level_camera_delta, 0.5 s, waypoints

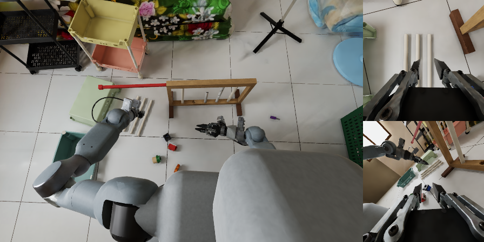R 92 1045 263, -95 25 20, 32 60 73, 29. L -238 1113 381, 16 89 43, 95 -2 -30, 34. Camera 1201, 0 96 28, 100 0 0

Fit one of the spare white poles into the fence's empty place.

R471495510497505510501 L522515518502499501499
